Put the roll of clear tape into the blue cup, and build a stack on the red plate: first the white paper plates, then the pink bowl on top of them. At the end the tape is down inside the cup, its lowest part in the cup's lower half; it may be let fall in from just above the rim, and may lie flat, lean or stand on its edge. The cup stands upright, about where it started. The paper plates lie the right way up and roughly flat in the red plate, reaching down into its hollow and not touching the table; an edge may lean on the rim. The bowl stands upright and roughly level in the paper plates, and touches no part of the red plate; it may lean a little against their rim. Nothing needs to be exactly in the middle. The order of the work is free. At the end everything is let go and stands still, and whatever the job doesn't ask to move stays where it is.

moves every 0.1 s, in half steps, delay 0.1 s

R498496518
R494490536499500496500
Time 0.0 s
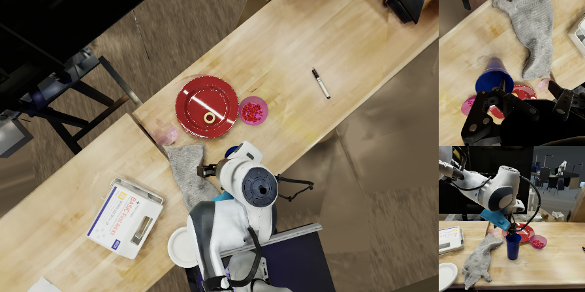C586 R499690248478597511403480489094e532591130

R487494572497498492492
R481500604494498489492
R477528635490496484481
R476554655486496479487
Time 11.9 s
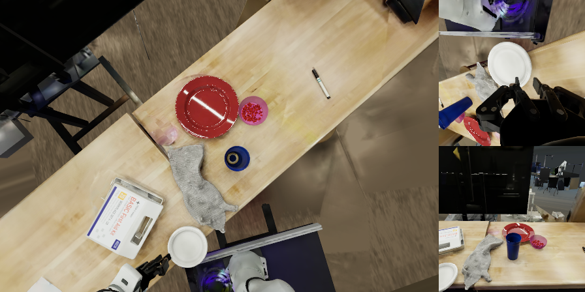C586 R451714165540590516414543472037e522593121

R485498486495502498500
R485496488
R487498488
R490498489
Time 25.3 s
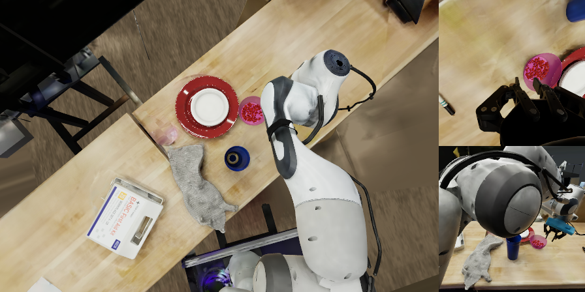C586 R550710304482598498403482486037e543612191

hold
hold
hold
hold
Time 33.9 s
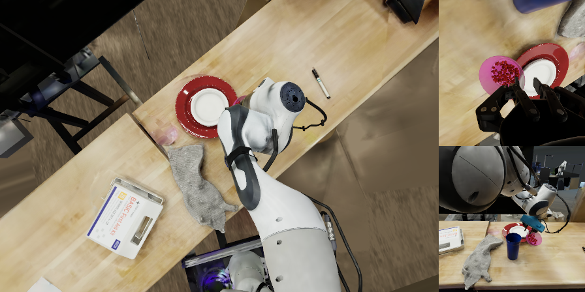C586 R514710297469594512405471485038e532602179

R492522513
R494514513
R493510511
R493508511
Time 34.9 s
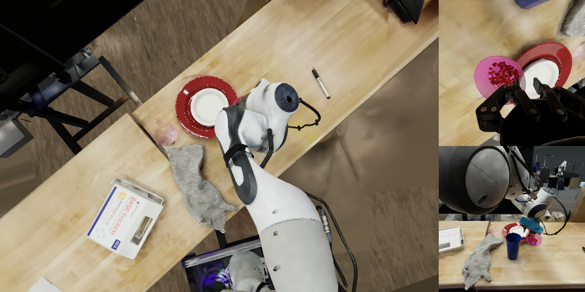C586 R512712298469594512406471485038e532603181

R504498505
R503498501
hold
hold
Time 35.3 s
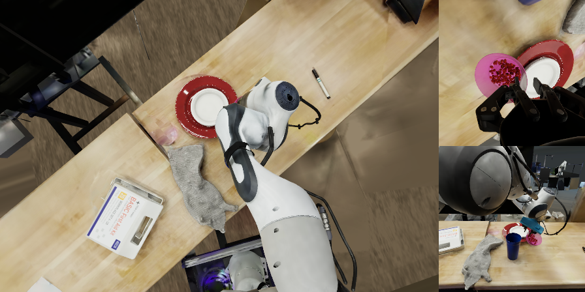C586 R513712299469594513405471485038e532603182

R501498496
R501500496
R501500496
R501500496
R501498496
R501500496
R501500496
R501498496499500498462
R501498496499500498462
R501498496499500498465
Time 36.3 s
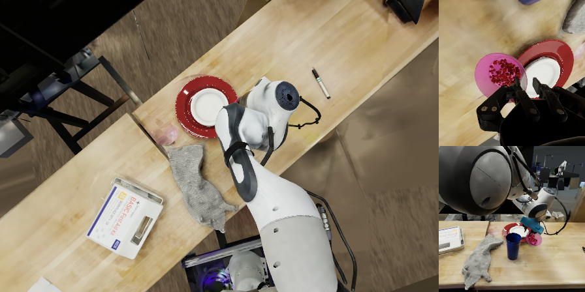C586 R513712299469594513405471485025e532603182

R501498496499500498475
R503498497499500498485
R503498497499500498495
R499482496499500498495
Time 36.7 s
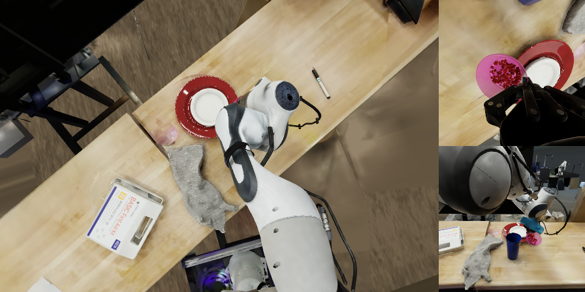C586 R513712299469594512405471485004e532603181

R499464496
R481442500499500490496
R466422506496502482496
R429424514494502470496
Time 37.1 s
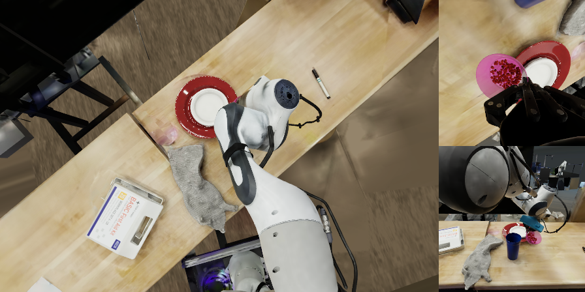C586 R511707299472595511405474484004e530603181

R399434520493502462496
R372466528492502454496
R358496537493504449496
R369532544492504452496
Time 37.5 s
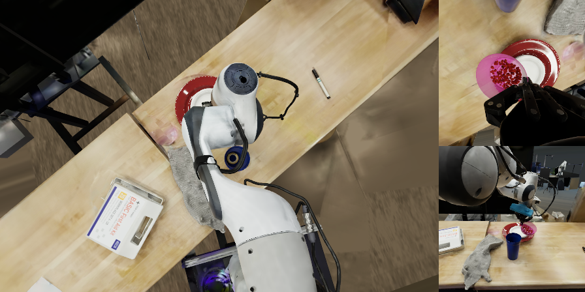C586 R494698298494600507401495484004e523604182

R384560551494504458496
R419578554495506468496
R448584550496506476496
R477572544497504486496
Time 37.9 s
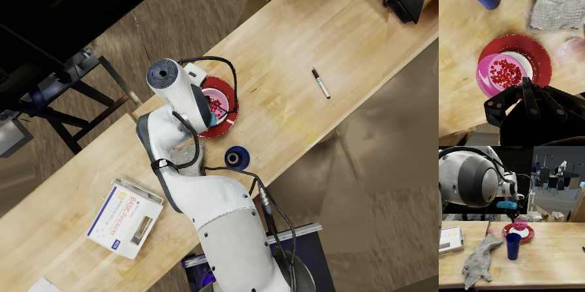C586 R478708301515599503403515484004e514612191

R493556534499504492496
R501532527
R501514521
R497504516
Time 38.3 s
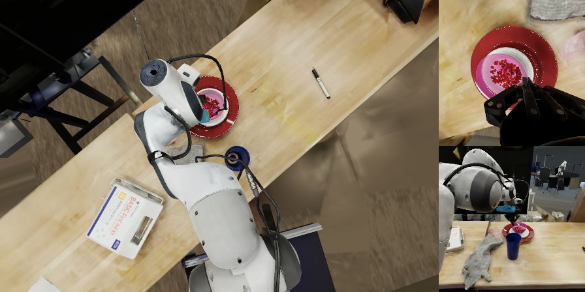C586 R478713304518598502403518485004e512616195

R494502513
R493504511
R494506508
R494506508
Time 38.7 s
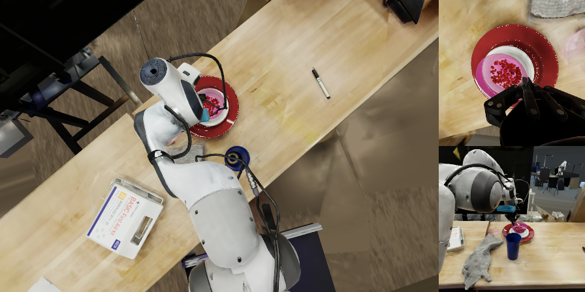C586 R478713305518598503403518485004e511617196

R496506508
R498504505
hold
hold
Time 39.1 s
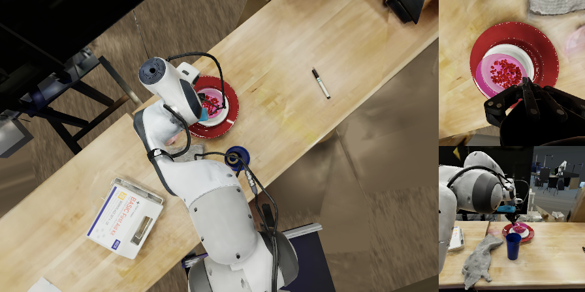C586 R477714306518598503403518486004e511618197

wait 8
R501506496
R502512495
R503518497
R503524497
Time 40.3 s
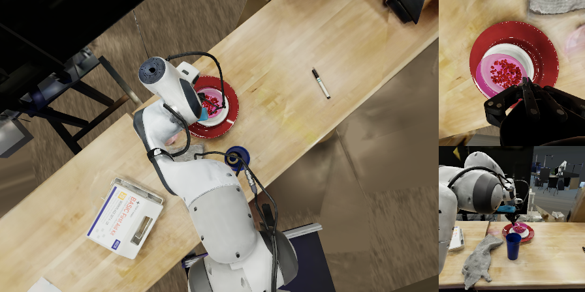C586 R477714305518598503403518486004e511618197

R504524499
R502522499
R501516502501500502527
R501512504503500501527
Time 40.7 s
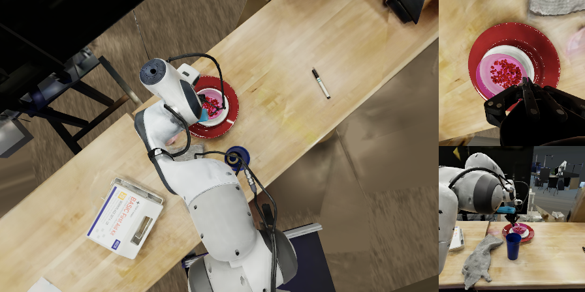C586 R477716305518598501403518485006e511618197

R501508504503500501525
R501508504503500501516
R498494505503500501506
R495480504
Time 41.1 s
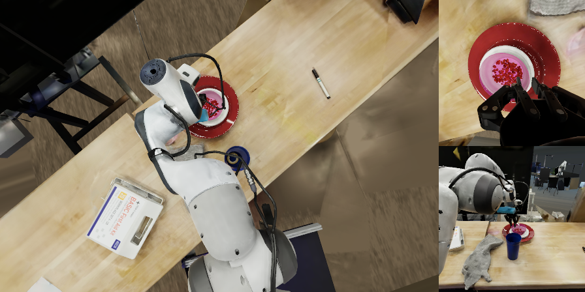C586 R477716305519598501403519485031e511618197

R491454503
R485426501
R482404496501500502521
R482390489498500501521
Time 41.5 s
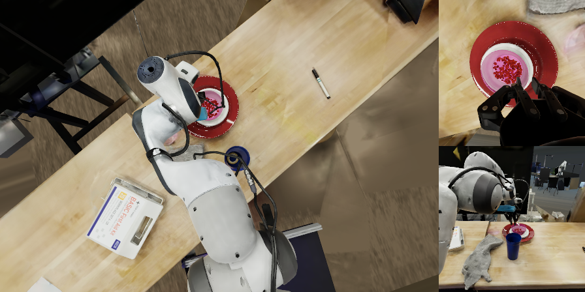C586 R476710306518598504403519486034e511617196

R481398488498500501540
R483410487496500501532
R485436488497500503540
R488454489495500504532
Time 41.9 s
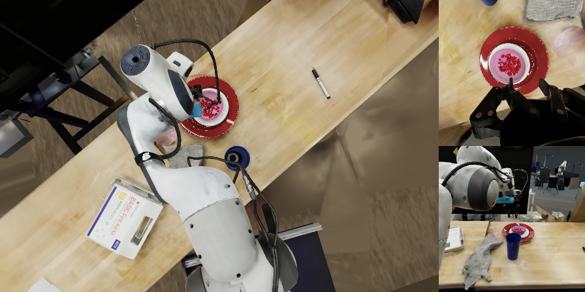C586 R474695306520598505403520487076e510615194

R490474491495500504523
R492486490493498505514
R490494491493498505500
R490496491493498505500
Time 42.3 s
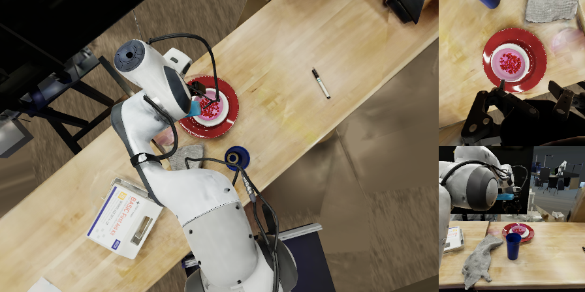C586 R474693306520598505403520487094e510615194

R490498491495498504500
R490498491496498506500
R491498493495498504500
R494498496
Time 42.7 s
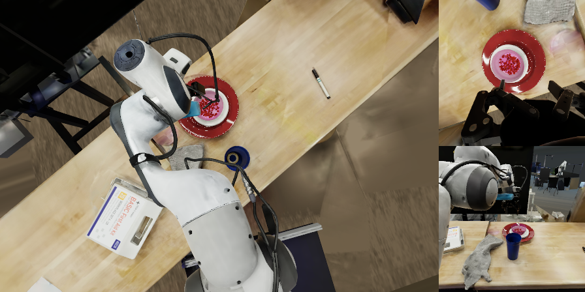C586 R473693304519598503403519486094e510615194

hold
hold
R501502504
R501504504
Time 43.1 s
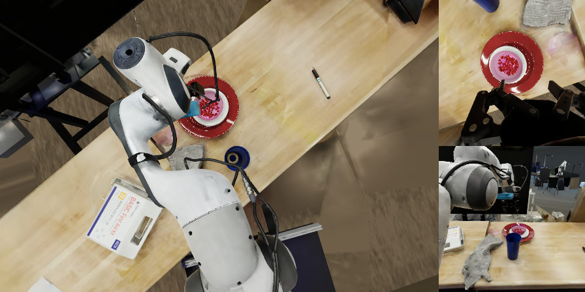C586 R473692304518598502403518486094e510615194

R501504504
R501502502
R501502502
hold
